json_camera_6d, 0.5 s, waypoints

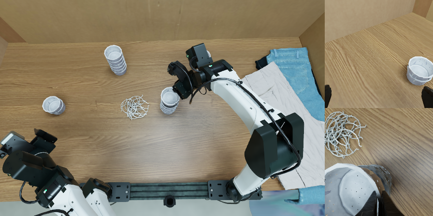R 54 -75 721, -49 15 86, 63 -63 46, 6. L -456 114 595, -75 -39 54, 59 -76 27, 90. Camera 801, 1 -33 -94
{"right": {"position": [0.054, -0.075, 0.721], "rotation": [-0.609, -0.764, -0.214, 0.627, -0.628, 0.461], "gripper": 0.006}, "left": {"position": [-0.456, 0.114, 0.595], "rotation": [-0.300, -0.521, -0.799, 0.593, -0.758, 0.271], "gripper": 0.090}}

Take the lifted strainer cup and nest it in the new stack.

{"right": {"position": [0.054, -0.073, 0.727], "rotation": [-0.614, -0.765, -0.194, 0.629, -0.623, 0.465], "gripper": 0.000}, "left": {"position": [-0.456, 0.116, 0.596], "rotation": [-0.300, -0.526, -0.796, 0.590, -0.758, 0.279], "gripper": 0.091}}
